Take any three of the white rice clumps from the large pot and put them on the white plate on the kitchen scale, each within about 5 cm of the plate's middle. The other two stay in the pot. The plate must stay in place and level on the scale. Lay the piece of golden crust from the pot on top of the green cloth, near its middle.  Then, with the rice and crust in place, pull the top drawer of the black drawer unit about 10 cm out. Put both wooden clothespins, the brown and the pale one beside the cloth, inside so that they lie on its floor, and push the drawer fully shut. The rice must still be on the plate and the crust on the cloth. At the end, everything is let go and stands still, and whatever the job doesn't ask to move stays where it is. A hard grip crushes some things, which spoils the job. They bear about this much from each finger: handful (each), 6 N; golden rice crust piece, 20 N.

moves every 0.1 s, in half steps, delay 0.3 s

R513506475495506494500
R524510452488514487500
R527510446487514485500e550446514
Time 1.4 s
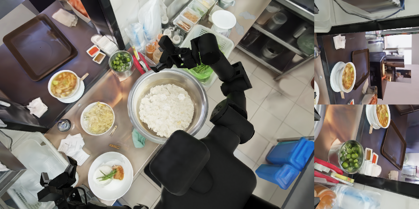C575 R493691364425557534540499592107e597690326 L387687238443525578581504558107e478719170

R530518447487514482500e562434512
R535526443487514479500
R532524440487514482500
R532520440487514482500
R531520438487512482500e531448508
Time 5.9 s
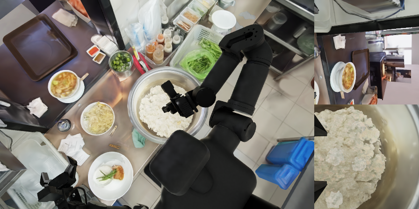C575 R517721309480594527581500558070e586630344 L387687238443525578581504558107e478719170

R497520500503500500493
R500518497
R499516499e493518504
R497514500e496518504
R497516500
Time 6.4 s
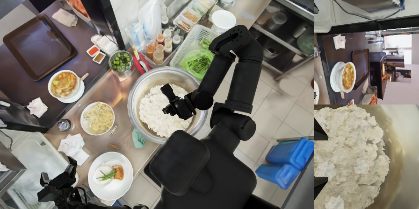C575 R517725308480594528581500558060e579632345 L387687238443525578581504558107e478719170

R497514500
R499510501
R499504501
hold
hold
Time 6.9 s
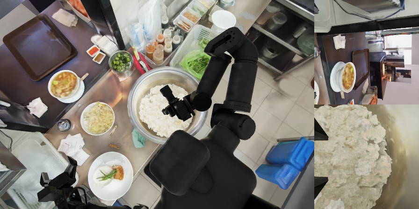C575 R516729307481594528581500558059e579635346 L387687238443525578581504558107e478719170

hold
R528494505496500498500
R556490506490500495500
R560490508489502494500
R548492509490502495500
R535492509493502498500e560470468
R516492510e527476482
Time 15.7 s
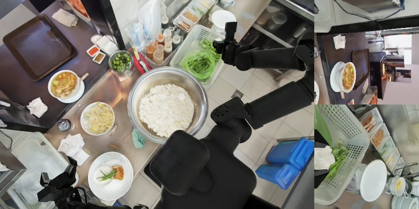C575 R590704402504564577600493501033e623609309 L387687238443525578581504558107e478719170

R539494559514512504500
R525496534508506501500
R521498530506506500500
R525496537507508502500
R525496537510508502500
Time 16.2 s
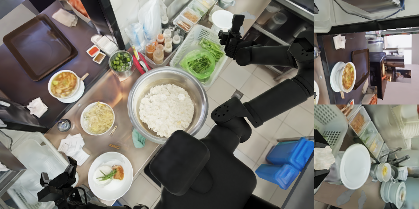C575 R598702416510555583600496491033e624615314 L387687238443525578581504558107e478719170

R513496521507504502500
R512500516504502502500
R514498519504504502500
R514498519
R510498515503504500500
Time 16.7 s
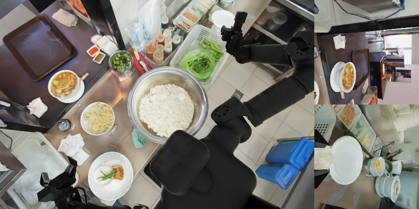C575 R602702422513550586599498486033e623619316 L387687238443525578581504558107e478719170

R509496513
R506498513504502502500
R509496513
R508498512503502500500
R508498509
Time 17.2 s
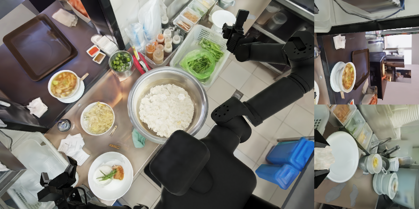C575 R605701426515548587599499484033e623621318 L387687238443525578581504558107e478719170

R504500504
hold
hold
hold
R498510525506500500500
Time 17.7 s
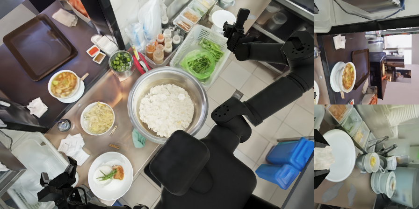C575 R606701428515547587599499483033e623624320 L387687238443525578581504558107e478719170

R494522551510500499500
R489534557511500498500
R491530559511500498500
R492532558510500499500
R492528560511500498500
R491530559511500498500
R491530559511500498500
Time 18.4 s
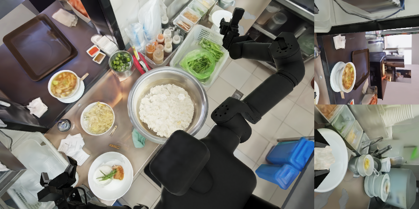C575 R605708442516538591599500483033e619637327 L387687238443525578581504558107e478719170

R491528559511500498500
R491530559510500499500
R497530545506500500500
R502532530
R503516516501500499510
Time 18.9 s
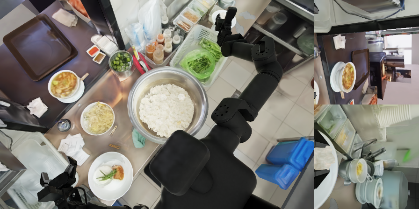C575 R602715457516528595599499484033e611653334 L387687238443525578581504558107e478719170

R498504504500500500510
R501498501501500501507
hold
hold
hold
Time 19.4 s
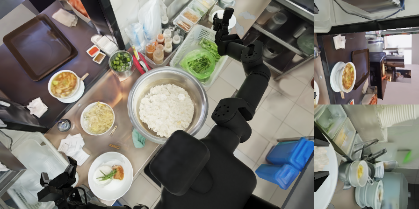C575 R602719461515527595599500484042e606662336 L387687238443525578581504558107e478719170

hold
R497486479
R494472457
R498466449499500499505
R499468448499500499505
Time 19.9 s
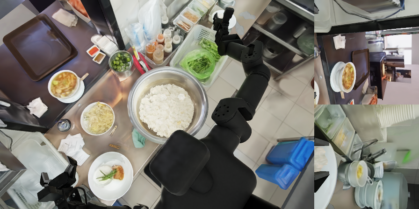C575 R602719460516527595599500484042e607661336 L387687238443525578581504558107e478719170

R503466449499498499508
R507466451499498499505
R514462453499500499507
R516462454499500499505
R518460454500500500508
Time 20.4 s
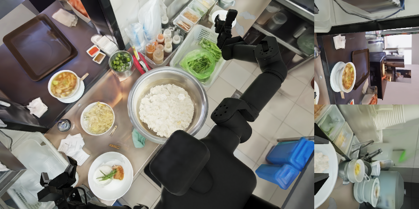C575 R602708447516527595599500484050e616645331 L387687238443525578581504558107e478719170

R517462453500500500506
R510478472
R505494490
R500502497
hold
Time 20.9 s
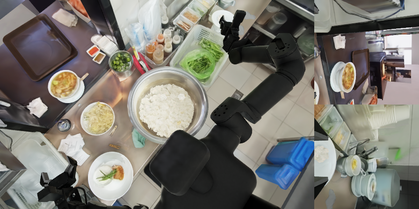C575 R606699437516527595599500484060e620632326 L387687238443525578581504558107e478719170

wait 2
R486504475493496498500
R470508451487492498500
R464508441486488496500
R465508440486488496500
R467508438486490496500
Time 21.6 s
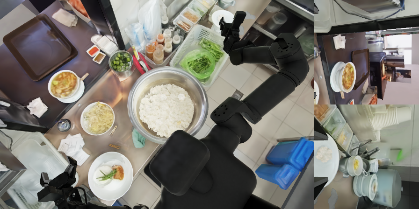C575 R602700432513531594599498486060e621628324 L387687238443525578581504558107e478719170

R465508440486490496500
R465508440483488496500
R465506440486488496500
R462504442487488498500
R464508441486488496500
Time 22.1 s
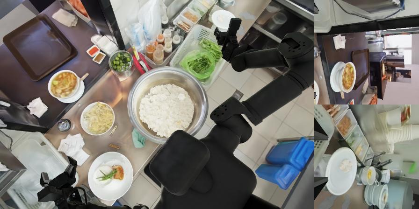C575 R594702418506542591600495496060e622620319 L387687238443525578581504558107e478719170

R464506441486488496500
R461506441486488496500
R461506441486488496500
R462504442486488496500
R462504442486490496500
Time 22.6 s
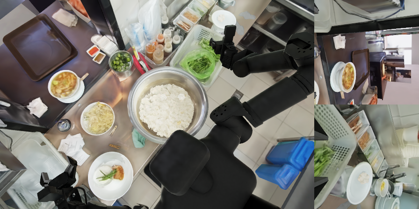C575 R585704401498554584599492508060e621610313 L387687238443525578581504558107e478719170

R462504442487490498500
R463506440487488498500
R463506440486488496500
R461506441485488498500
R462504442486488496500
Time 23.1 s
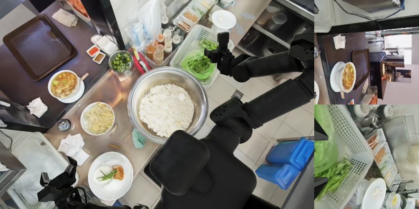C575 R575706386492564576598490519060e619604308 L387687238443525578581504558107e478719170

R464504441486488496500
R463506440486488496500
R461506441487488498500
R462506442487488498500
R464506441486488496500
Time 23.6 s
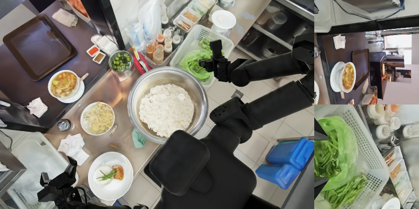C575 R566708370487574566595490530060e617599305 L387687238443525578581504558107e478719170

R464504441486488496500e505500490
R462506442486488496500e509506495
R458506444486488499500
R460512442486488499500
R461516444487488498500
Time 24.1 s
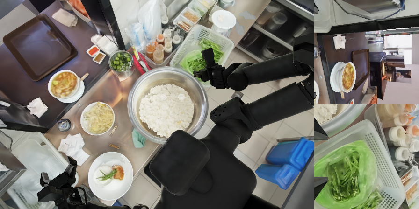C575 R558710354484583554591492540060e616597304 L387687238443525578581504558107e478719170

R462522442486488496500
R464526441485486498500
R464532444486488499500e509544543
R468536446487492498500e511558552
R468536451490492501500
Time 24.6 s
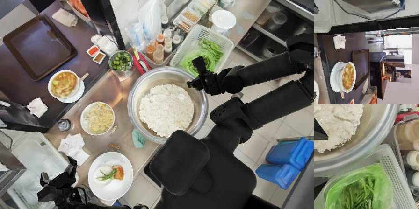C575 R549715340481589541586496550060e616601309 L387687238443525578581504558107e478719170

R474532462492492499500
R482530468493494498500
R487516482
R491514487497498500500
R491516490497498500500
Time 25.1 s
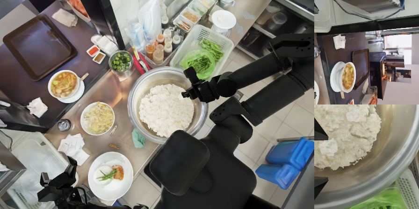C575 R542723329480592533583498556060e617612319 L387687238443525578581504558107e478719170

R491516490
R492512491497498500500
R495512491e507524507
R495510494e508524506
R493508495499498501500
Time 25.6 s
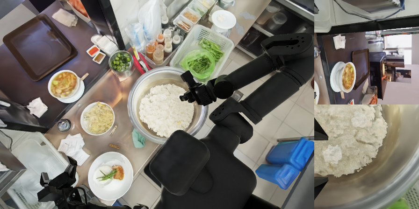C575 R540726325480593530582499557060e616618324 L387687238443525578581504558107e478719170

R493510495
R496508496
R499506496
hold
hold
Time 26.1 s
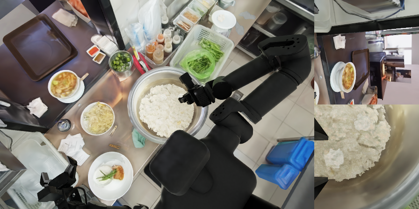C575 R539729324480594529581500558060e616623326 L387687238443525578581504558107e478719170

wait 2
R495522510
R490544516
R489556515497500500495
R489556512496500498495
R494544511499500499495
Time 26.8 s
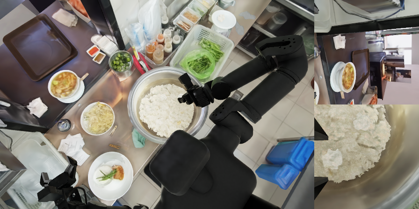C575 R538733326479593529581500558060e616628328 L387687238443525578581504558107e478719170

R492532509
R498518504500500500495
R500506500500500500495
R500502500500500500495
R500500500500500500495
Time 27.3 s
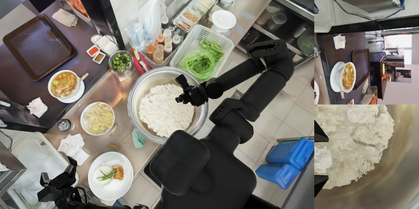C575 R536743328480594528581500558053e614638332 L387687238443525578581504558107e478719170

R500500500500500500495
R500500500500500500495
R500500500500500500495
R500500500500500500495
R500500500500500500495
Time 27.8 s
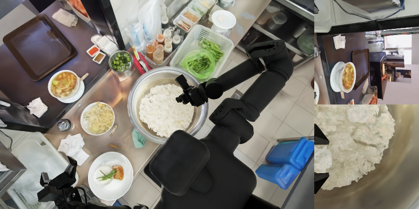C575 R536743328480594528581500558045e614639332 L387687238443525578581504558107e478719170

R500500500500500500495
R500500500500500500495
R500500500500500500495
R500500500500500500495
hold
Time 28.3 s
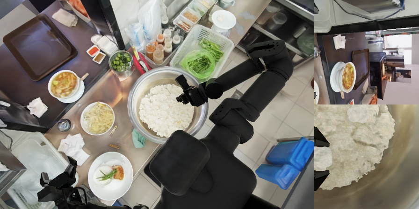C575 R536743328480594528581500558037e614639332 L387687238443525578581504558107e478719170

hold
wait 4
R500458503
R501416504
R496394517
R499394523
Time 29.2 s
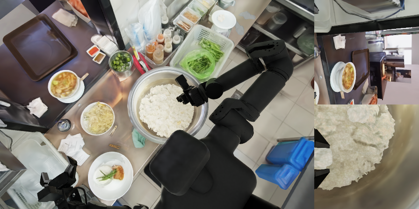C575 R537741327481594527582500558033e615634330 L387687238443525578581504558107e478719170

R501394531
R502394536
R498434525
R496474517507500502500
R499496501
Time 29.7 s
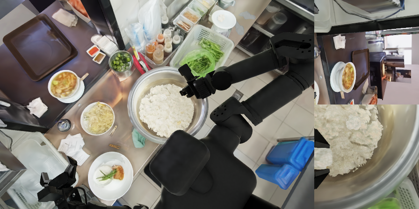C575 R539715331481595526581501558033e618614319 L387687238443525578581504558107e478719170

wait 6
R516500524504504502500
R533498546511508504500
R544498559515514502500
R546500558514514501500
R546500558513512502500
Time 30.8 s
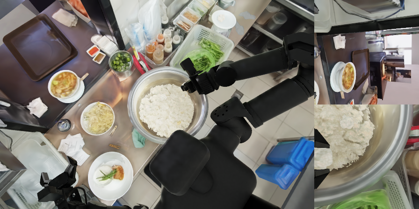C575 R541712338479592533582499557033e620608312 L387687238443525578581504558107e478719170

R546500558514512504500
R547500560514514504500e517504480
R547500557513514502500e517508483
R544498559514514504500
R545498557514512504500
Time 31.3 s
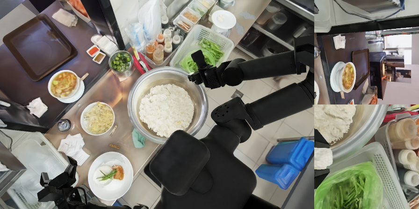C575 R552711352481586547588494547033e622605305 L387687238443525578581504558107e478719170

R546500555514512504500
R546500558515512502500
R546502558514512504500
R546502555513512502500
R546502555513512502500
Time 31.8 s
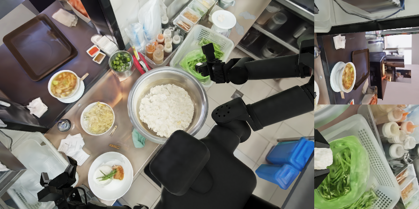C575 R562710368484578560593491536033e625607303 L387687238443525578581504558107e478719170

R543500555514512504500
R545502557514512504500
R545502557514512504500
R543502555514512504500
R543502555513512502500
